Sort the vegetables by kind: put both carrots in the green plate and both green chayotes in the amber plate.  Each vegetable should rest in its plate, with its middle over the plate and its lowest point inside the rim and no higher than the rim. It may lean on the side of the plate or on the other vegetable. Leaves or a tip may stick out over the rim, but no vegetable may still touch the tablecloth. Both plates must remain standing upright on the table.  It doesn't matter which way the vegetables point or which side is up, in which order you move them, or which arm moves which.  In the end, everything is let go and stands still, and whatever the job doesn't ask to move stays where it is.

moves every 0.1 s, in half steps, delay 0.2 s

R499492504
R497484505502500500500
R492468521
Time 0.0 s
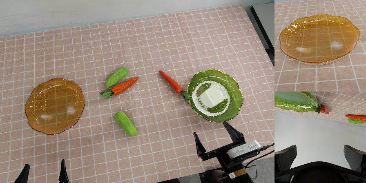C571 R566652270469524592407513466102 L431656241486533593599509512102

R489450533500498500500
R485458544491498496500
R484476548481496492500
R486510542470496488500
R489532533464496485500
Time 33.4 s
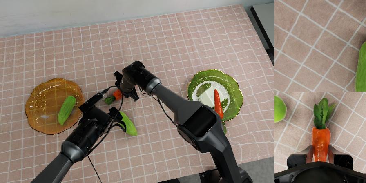C571 R490689314478597505437482575030 L472670272491599508575502566099

R587436495496496497490
R589448491496492497490
R592452490496492499490
R592458488496492499490
R592460488496492499490
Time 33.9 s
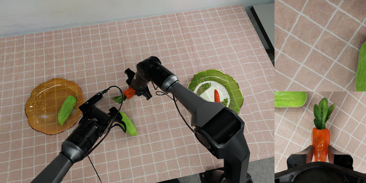C571 R503680312479598503435484574030 L472670272491599508575502566099

R592466488496492499490
R593468486496492501490
R593472486496494501490 L507504504500502500500
R593474484496496501490 L513508505
R593476484496496501490 L531516510
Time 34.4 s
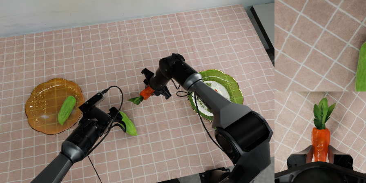C571 R521676311479598500431486571030 L473670272490599508575502566099

R593478484 L546524515
R593482484495498503490 L557532521502496500500
R591484483 L560538524502492498500
R591488483495500503490 L560542524502492498500
R589490481 L558544526502494498500
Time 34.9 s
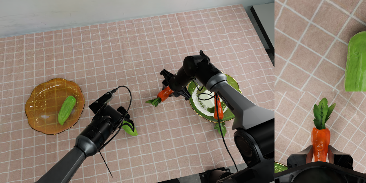C571 R538675309479598496430488571030 L480675274489599506575504566099

R589494481495500505490 L554548525504500499500
R587498481497502505490 L550550524505504497500
R581500481497502505490 L537546520505504497500
R577504483 L527542518505504497500
R565504488501502504490 L516530513
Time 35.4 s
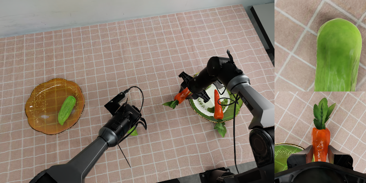C571 R556678307477597493432489572030 L490685277488599506574505567099

R557506491501504504490 L510520510
R544506494503506505490 L506510509
R535506497504506503490 L505504507
R527508497504506503490 L503502505503500496460
R525510497 L503502505503500496460
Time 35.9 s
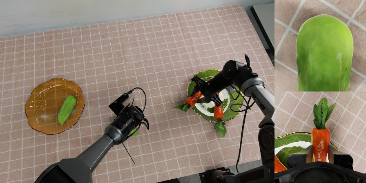C571 R568681304474596491433489574030 L492691279488599507575504566099

R521510496502504500490 L503502505502500498460
R521512496 L502502502500500498460
R521516496500504498490 L502504502500500498460
R521520496 L502504502502500498463
R521522496 L504502503502500498463
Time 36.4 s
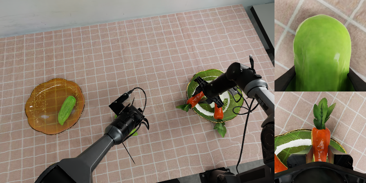C571 R569683305471596493436486576030 L492691279488599507575504566037

R521524496 L502502502500500498463
R521518496
R518516493 L502502502
R516516493 L504502503
R514514493 L504502503
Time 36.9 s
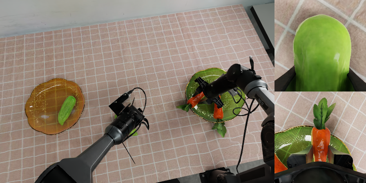C571 R570684305471596494437485576030 L492691279488599507574504567037

R514514491
R514514491
R514514491
R514514491
R514514491
R514514491
R514514491
R514514491
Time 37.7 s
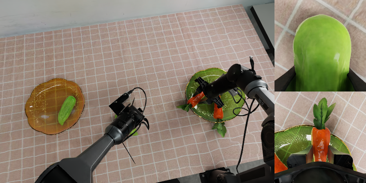C571 R571684305471596495437485576030 L493691279489599507575504567037

R512514490
R512514490
R512508490 L498492500
R512502490 L498486500
R514496491 L489468502500496500490
R514490491 L483450503
R518486493 L464436505500494500490
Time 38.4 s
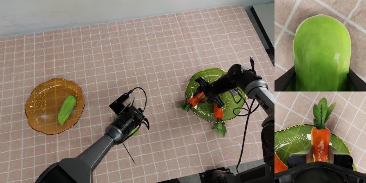C571 R571685305471596495437485576030 L493691279489599508575503566037

R519482498 L449428508
R516482499 L437432510500500500490
R518484502 L431436511498506500490
R520488502 L425446510498510500490
R522492504 L419454506496510501490
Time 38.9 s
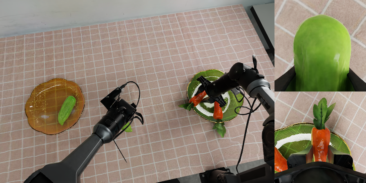C571 R573683306472596495436485576030 L486681282490599508574502567037

R522500504 L416460504496510501490
R520508504 L416464502496510501490
R516508503 L416468502496510501490
R513504505 L416472504496508501490
R511500504 L416474504496508499490
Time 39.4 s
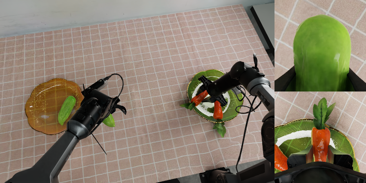C571 R575685307472596493437487577030 L470673286492599508578502562037

R509498504 L414478501498508500490
R510496502 L414480501498508500490
R510496502 L416482504498508500490
R510494502 L417486506498508500490
R508494502 L417488506500508500490
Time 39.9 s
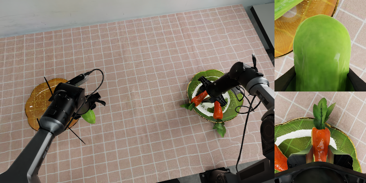C571 R575687307472596492437488576030 L453669289493599507582502558037

R510494502 L417490508500508500490
R510494500 L418494510502508500490
R508494502 L420500513502510500490
R510494502 L419506517502510500490
R510494500 L421516519502512500490
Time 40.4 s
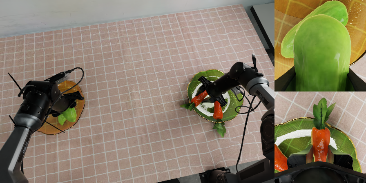C571 R575687307472596492437488576029 L435669290494600506584502553037

R508494500 L423522519504512501490
R508494500 L431528519504514501490
R508494502 L439532519504514501490
R508494502 L454534515504512501490
R510494500 L465532513504510501490
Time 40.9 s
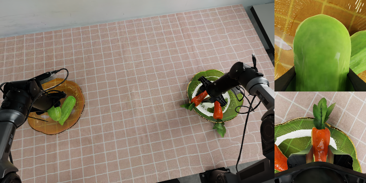C571 R575687307472596492437487576029 L420675292494600507589502546037

R508494500 L474530509504506501490
R508494500 L481530504
R508494502 L487528502
R508494502 L492526500
R508494500 L494522499
